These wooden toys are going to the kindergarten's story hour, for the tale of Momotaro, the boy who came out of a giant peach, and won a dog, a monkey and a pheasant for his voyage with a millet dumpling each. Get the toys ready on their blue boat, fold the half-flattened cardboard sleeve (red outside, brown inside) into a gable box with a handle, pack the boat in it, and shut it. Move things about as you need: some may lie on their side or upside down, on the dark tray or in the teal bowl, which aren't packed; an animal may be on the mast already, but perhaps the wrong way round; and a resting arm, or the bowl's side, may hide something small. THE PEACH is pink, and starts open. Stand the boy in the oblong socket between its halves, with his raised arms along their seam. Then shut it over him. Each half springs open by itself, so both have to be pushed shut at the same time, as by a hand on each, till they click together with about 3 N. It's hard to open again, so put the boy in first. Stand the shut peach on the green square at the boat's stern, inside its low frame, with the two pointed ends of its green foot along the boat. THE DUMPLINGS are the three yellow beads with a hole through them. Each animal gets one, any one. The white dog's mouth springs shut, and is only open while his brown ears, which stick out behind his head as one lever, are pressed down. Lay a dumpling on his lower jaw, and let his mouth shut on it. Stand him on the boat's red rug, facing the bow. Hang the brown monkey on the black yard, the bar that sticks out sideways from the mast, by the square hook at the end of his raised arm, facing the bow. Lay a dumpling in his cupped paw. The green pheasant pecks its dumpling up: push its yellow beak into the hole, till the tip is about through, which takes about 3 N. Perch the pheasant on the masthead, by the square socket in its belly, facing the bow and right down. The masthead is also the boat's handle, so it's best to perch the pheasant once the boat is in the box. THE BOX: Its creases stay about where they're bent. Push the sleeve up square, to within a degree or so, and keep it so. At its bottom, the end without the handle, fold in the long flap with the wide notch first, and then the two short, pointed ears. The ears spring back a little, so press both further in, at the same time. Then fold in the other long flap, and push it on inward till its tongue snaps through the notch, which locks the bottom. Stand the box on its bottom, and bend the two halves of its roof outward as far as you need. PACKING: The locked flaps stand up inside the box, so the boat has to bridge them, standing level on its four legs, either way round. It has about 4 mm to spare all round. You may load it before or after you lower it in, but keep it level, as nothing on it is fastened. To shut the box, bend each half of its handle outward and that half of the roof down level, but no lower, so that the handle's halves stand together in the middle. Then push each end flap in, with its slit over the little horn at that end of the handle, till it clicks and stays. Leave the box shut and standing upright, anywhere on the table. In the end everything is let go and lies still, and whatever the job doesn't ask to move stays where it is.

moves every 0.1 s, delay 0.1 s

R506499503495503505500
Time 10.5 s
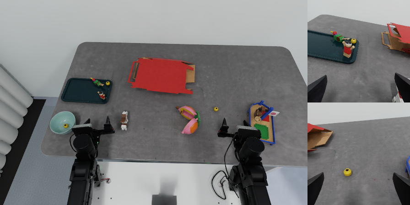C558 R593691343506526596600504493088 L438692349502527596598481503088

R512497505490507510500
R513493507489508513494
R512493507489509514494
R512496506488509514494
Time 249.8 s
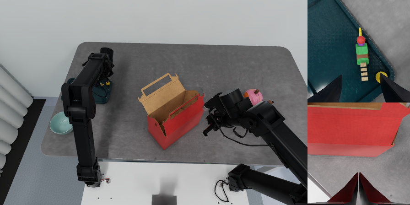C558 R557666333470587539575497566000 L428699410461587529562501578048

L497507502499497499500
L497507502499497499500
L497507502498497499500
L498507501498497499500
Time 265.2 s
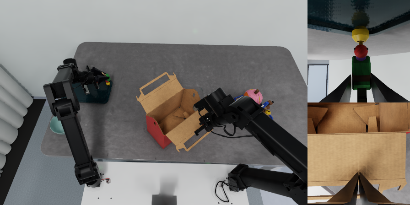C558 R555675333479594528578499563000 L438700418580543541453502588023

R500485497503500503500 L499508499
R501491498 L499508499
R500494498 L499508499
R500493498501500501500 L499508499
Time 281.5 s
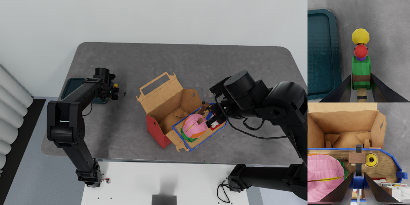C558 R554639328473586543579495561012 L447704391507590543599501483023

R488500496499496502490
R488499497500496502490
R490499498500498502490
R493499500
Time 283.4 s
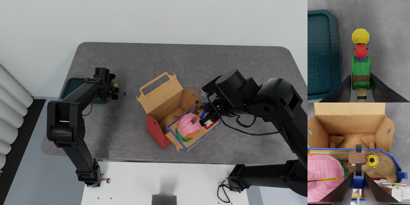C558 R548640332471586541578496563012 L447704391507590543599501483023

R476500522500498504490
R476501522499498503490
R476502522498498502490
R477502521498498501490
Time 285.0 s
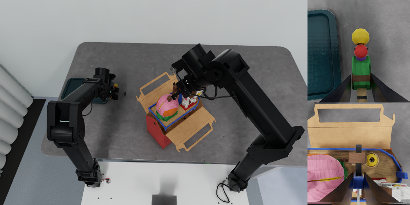C558 R530643354473589537577497563012 L447704391507590543599501483023

R494503501497498501490
R496502498498498502490
R497502497
R497501497
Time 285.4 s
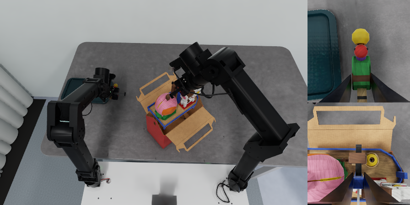C558 R530644355474589536577497564012 L447704391507590543599501483023

R496499498
R496498498
R496499498
R496499498
R496499498
R496498498
R496499498
R496499498
R496499498
R495500497498498502490
R494502495498497502490
R494504494498497502490
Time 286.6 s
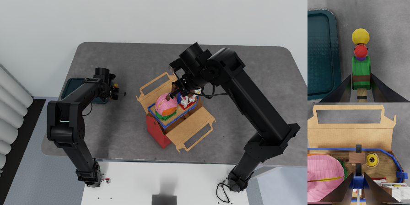C558 R530644354473589536577497564012 L447704391507590543599501483023

R494505494497497501490
R494501495498497502490
R495499496498497503490
R496500496498498502490
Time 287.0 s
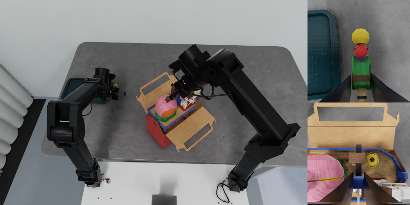C558 R529645354473590535576498565012 L447704391507590543599501483023

R496500496499498502490
R496500497
R496500497
R496499498
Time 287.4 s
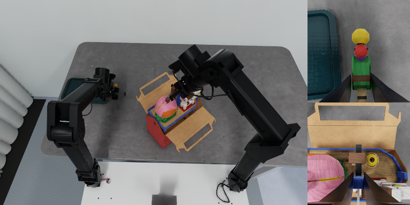C558 R529646353473590534576498565012 L447704391507590543599501483023

R497499498
R497499498
R496499498
R496499498
R497499498
R497499499
R496499499
R497503499
R498507500
R498511500
R497512500
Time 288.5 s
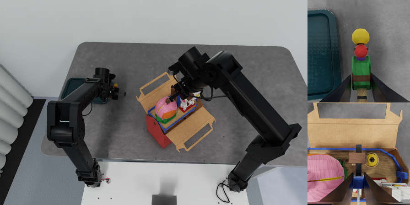C558 R530649353474590534576498565012 L447704391507590543599501483023

R496513500499499503490
R495514500500499503490
R495517499500499503490
R495519499500498503490
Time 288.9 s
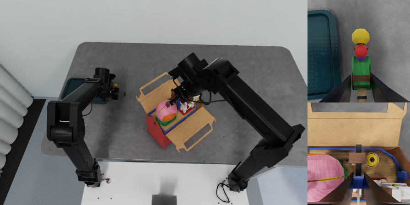C558 R530655353474590534576498565012 L447704391507590543599501483023

R495523500500499503490
R494525500500498503490
R494526501500499503490
R494526501500499503490
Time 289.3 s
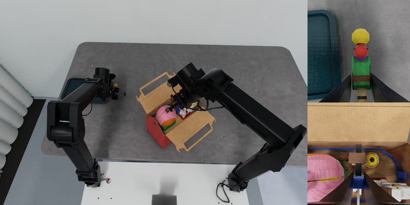C558 R530666353474591534576497565012 L447704391507590543599501483023

R494526501500499504490
R495526501500499504490
R494524500500498504490
R493520500500498504490
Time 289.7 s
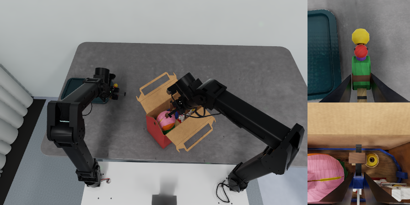C558 R531678353474591534576498565012 L447704391507590543599501483023

R494515500500498503490
R494511500500498503490
R494509500500498503490
R495506499500499503490
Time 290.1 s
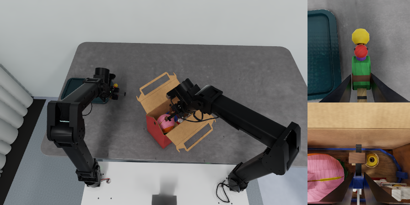C558 R530683354473590534576498565012 L447704391507590543599501483023

R496507499
R497509499
R497510499
R497513498
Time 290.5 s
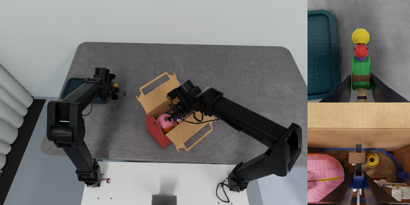C558 R530684354472589536576498565012 L447704391507590543599501483023

R497515497497499500490
R497517497497499500490
R498516497496499500490
R499516495495498499490
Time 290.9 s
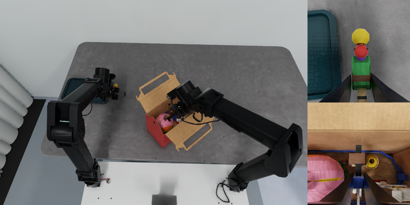C558 R529684355470587539576498565012 L447704391507590543599501483023

R500516494495498498490
R500516493495498498490
R500516493494498498490
R500516493494499498490
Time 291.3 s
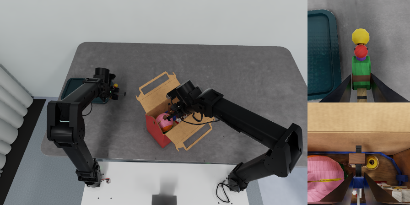C558 R529684355470587539576498565012 L447704391507590543599501483023

R501516493494499498490
R501516493494499498490
R501516492494498498490
R501516492494498498490
R501516492494499498490
R501516492494499498490
R501516493494499498490
R501519492494499498490
R501522492494498498490
R501522492494499498490
R501524492494499498490
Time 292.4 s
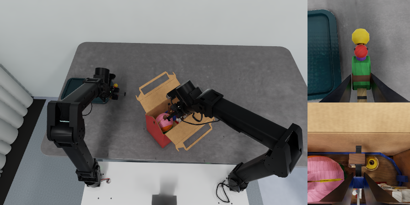C558 R528684356469586540576498565012 L447704391507590543599501483023

R502527491494499498490
R503527490493499497490
R504526489492498496490
R504525489491498496490
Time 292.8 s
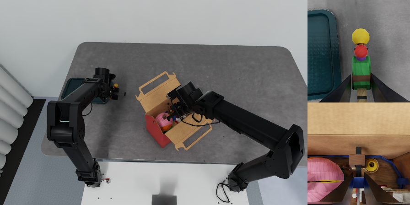C558 R528684356467585542576498565012 L447704391507590543599501483023

R504525488491498495490
R505526488491499495490
R505526487491499495490
R506526487491499495490
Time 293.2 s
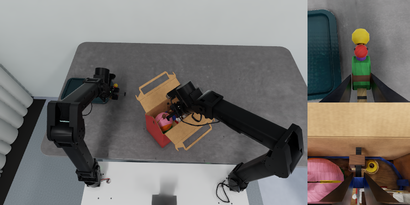C558 R527684357467584542576498565012 L447704391507590543599501483023

R506526487491499495490
R506526487490499495490
R506526487490499495490
R506527486490498495490
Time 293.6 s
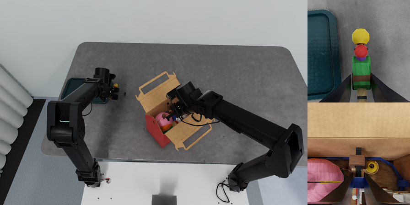C558 R527684357467584542576498565012 L447704391507590543599501483023

R506526486490498495490
R506526486490499495490
R506526486490498495490
R500500500500500500490
hold
R501505498
R501505498
R501505496
R501504494
R502506495
R501508496
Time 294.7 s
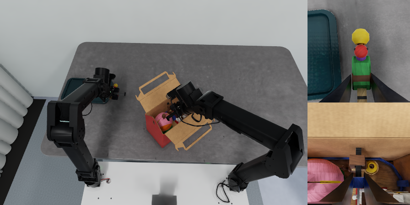C558 R527684357467584543577497564012 L447704391507590543599501483023

R501510496
R501511496
R501513496498499499490
R501514496497499498490
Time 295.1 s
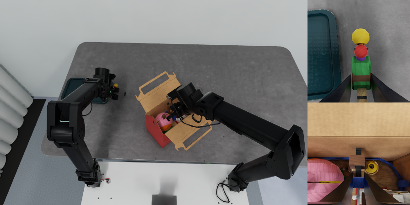C558 R528684356466583544577497564012 L447704391507590543599501483023

R500514496497499498490
R501514496496499498490
R501514496496499498490
R502514495496499497490
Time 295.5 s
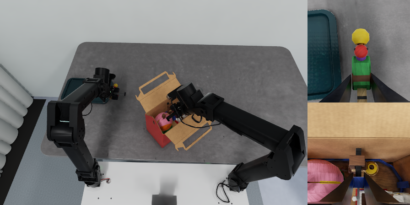C558 R527684357465582545576497564012 L447704391507590543599501483023

R502514495496499497490
R502514495496499497490
R502514495496499497490
R502514495496499497490
R502514495496499497490
R502514495496499497490
R502514495496499497490
R502514495496499497490
R502514495496499497490
R502511495497500498490 L500502486
R502508495498500499490 L500505473
R502506495498500500490 L500508465498500500490
R502503496499501500490 L500508465
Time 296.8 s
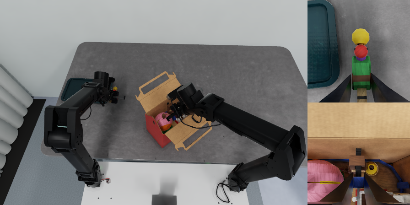C558 R527684357465582546576497564012 L447706383507590542598500482023

R501501496499501500490 L500508465
R502498496500501501490 L500507465
R502495495501501502490 L500509468
R502493495502500502490 L499510473
